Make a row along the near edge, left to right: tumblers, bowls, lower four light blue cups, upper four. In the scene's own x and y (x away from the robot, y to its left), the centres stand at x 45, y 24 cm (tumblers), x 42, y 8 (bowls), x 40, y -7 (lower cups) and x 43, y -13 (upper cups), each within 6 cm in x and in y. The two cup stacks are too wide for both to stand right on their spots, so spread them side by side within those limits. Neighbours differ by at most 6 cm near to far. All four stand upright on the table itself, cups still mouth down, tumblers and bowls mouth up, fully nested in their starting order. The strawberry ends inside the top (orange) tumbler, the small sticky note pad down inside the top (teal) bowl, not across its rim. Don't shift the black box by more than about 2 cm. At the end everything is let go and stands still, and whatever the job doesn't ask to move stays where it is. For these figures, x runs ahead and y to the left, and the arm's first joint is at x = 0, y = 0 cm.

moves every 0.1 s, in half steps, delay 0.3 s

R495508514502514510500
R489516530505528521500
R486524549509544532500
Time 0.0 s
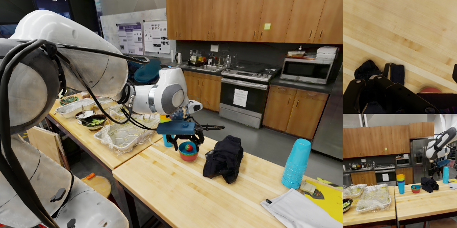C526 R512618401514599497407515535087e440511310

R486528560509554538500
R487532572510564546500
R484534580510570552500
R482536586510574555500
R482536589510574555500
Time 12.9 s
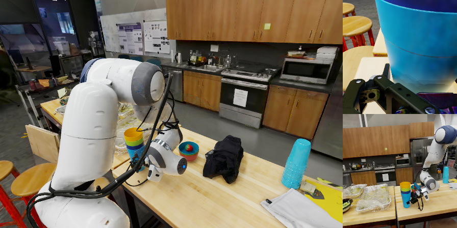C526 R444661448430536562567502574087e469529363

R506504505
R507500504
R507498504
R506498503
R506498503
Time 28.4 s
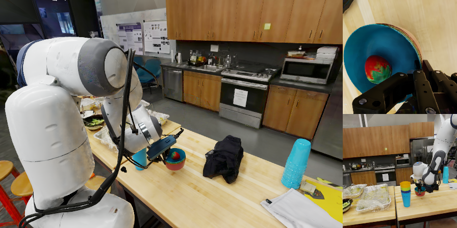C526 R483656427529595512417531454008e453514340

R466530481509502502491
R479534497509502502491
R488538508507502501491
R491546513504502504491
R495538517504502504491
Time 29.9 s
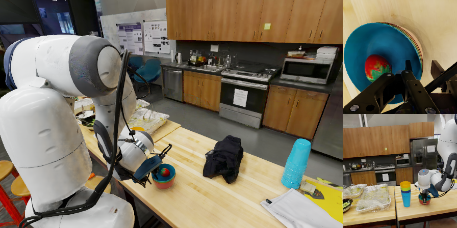C526 R471665410531594514417534455034e451513337

R497514521503500506500
R497514521
R497514521
R497514521
R500512518
R502510513
R502506507
R502502504
hold
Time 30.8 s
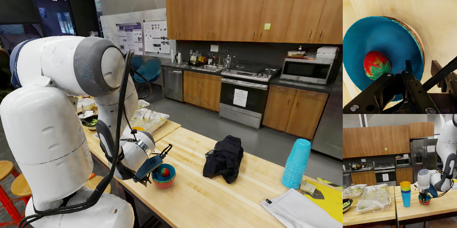C526 R470666412529595515417533455034e452514339

hold
hold
hold
hold
R496480478
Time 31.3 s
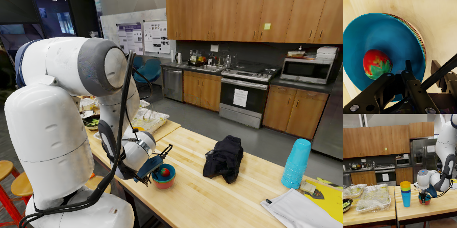C526 R470667413528595515416532456034e452514341

R488462457
R479428452500502500500
R472396450
R493392475499524510528
R518404492497546519528
R544434510493566532526
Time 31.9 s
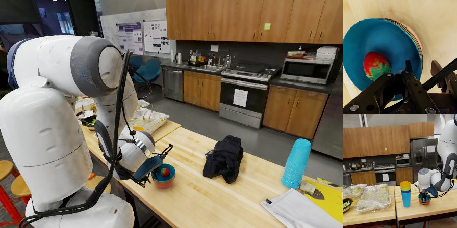C526 R470665411528595515415531457034e452513338

R559460527491576540516
R561480536488572540506
R553492543488566537500
R533502538488550532500
R517508532489538525500
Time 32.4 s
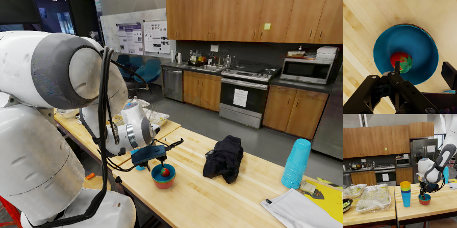C526 R477649414517598508402517492062e449511322

R498510520490520518500
R483508509491508513500
R475506501493502510500
R472504499493498510500
R471502496495498509500
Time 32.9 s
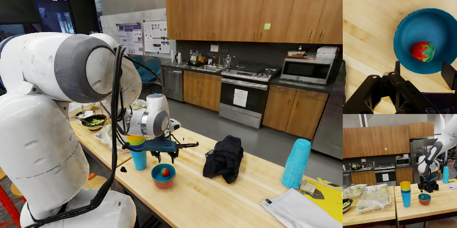C526 R488647420504600503402504521061e452512330

R473502494495498509500
R473502494495498509500
R473502494495498509500
R473502494495498509500
R473502494495498509500
R473502494495496509500
R476500497496496507500
R486500498496496504500
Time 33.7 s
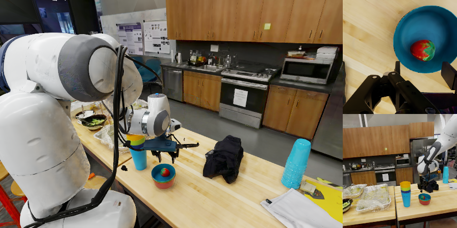C526 R488648421504600502403503523061e452512332

R491500498
R494500497
R494500497
R494500497
R494500500
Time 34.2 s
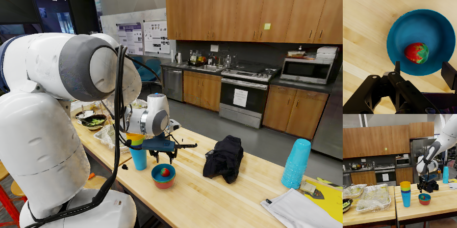C526 R485648420501600501403501522061e452512332

R494500500
R496500499
R496500499
hold
hold
R496502499
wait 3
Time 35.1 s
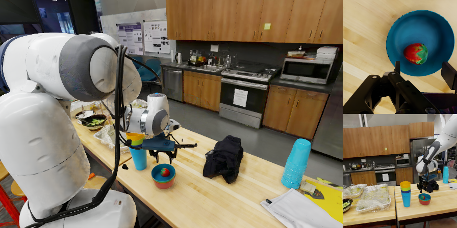C526 R485648420501600500402501522061e452512332

hold
R499524504500508500500
R500548508500516500500
R502560510501518499500
R504564514503516497500
R504560514503512497500
R502552513503508497500
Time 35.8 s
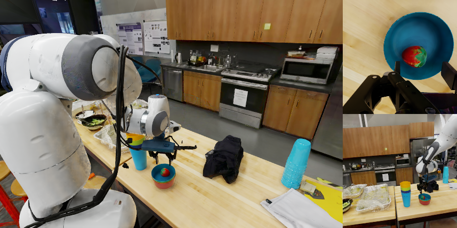C526 R484651420499600499403499524061e452513334

R502546513504506498500
R502544513504506498500
R501544511506504497500
R501544511
R498532511504500498460
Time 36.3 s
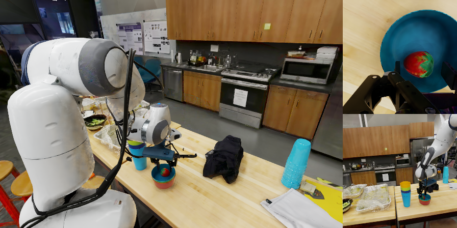C526 R484661420499600498404500529061e453515343

R496520510504500498460
R498510511504500498460
R498504511506500497460
R496504510504500498460
R495504509504500498460
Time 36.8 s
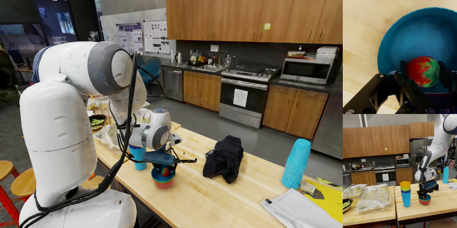C526 R485666420499600497405500530048e454517349

R496504507504500498460
R496504507
R496504507
R496504507
R496504507
R494474500
R492446490
R495392488
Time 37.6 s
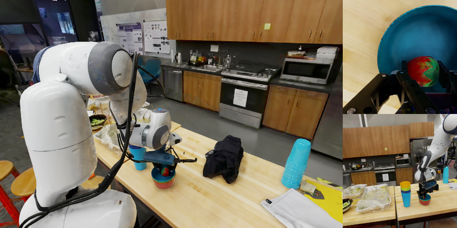C526 R485666421500600498405500530044e454517348

R495344485
R496306480
R499286477
R495284479
R490290481
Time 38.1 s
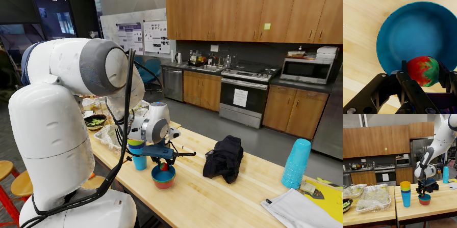C526 R484659423500600499404500529044e453515343

R463312505
R440334524497502494490
R417376547495504493490
R401410562494504495490
R411444557494506497490
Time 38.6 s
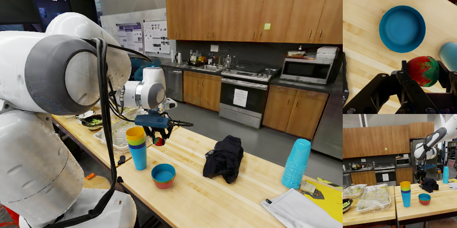C526 R479619425497600502404497528044e450511317

R428464551494506497490
R463482529493506499490
R489490512493506499490
R503494500493506499490
R508494494494506500490
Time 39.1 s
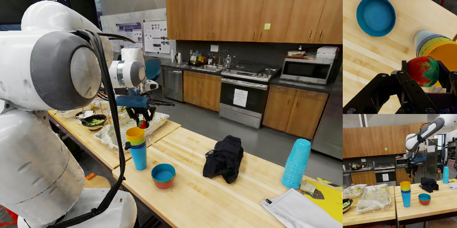C526 R462604436500600503404499527044e447511318

R508492491494506500490
R507492490496506499490
R508492488496506499490
R508492488496506499490
R508492488496506499490
